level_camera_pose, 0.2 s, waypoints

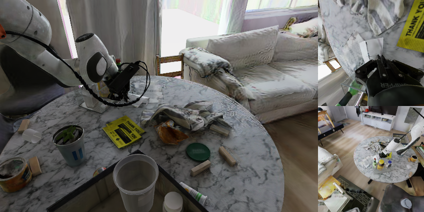R -150 522 795, 31 91 27, -56 40 -73, 10. Camera 571, 1 58 82, 100 -1 0
R462631449531591527444540427010

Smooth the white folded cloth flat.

R462631448530592527444540427000
